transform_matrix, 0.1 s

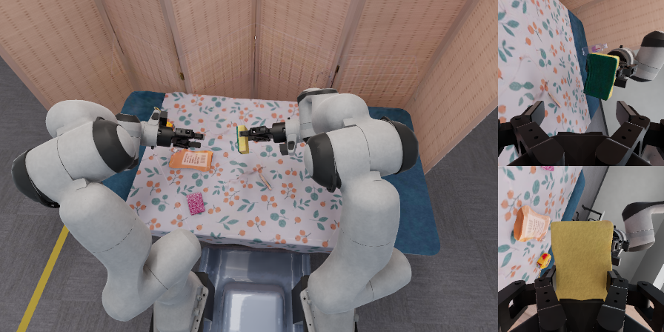R 523 49 211, -1 98 -19, -37 18 91, 53. L 498 214 204, 7 -95 -30, -24 -31 92, 85. Camera -136 12 1105, 51 2 -86, 3 -100 0
right matrix: -0.928 -0.373 -0.006 0.523 -0.078 0.177 0.981 0.049 -0.364 0.911 -0.194 0.211; gripper: 0.053
left matrix: 0.969 -0.238 0.073 0.498 -0.004 -0.306 -0.952 0.214 0.249 0.922 -0.298 0.204; gripper: 0.085

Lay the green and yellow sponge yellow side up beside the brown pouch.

right matrix: -0.909 -0.413 -0.044 0.528 -0.199 0.340 0.919 0.060 -0.365 0.844 -0.392 0.190; gripper: 0.030
left matrix: 0.984 -0.148 0.099 0.485 0.017 -0.475 -0.880 0.242 0.177 0.867 -0.465 0.199
